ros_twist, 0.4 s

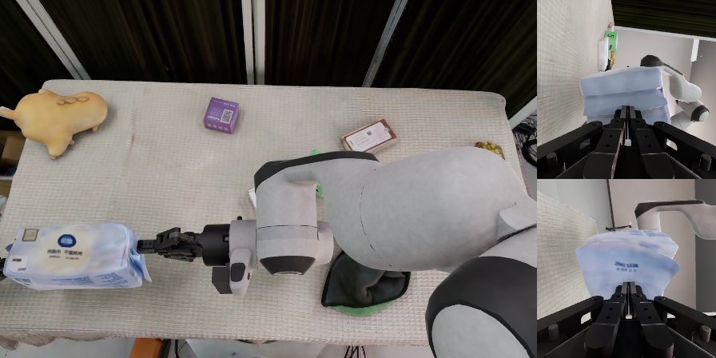R 332 224 123, -11 99 -5, 11 7 99, 1. L 281 457 117, 23 -97 3, 10 5 99, 1. Camera 204 0 843, 36 2 -93, 9 -100 1

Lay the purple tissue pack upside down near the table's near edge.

right_twist: {linear: {x: -0.042, y: 0.084, z: -0.015}, angular: {x: -0.15, y: 0.64, z: -0.28}}
right_gripper: {position: 0.000}
left_twist: {linear: {x: -0.037, y: 0.087, z: -0.004}, angular: {x: -0.01, y: 0.70, z: 0.25}}
left_gripper: {position: 0.000}
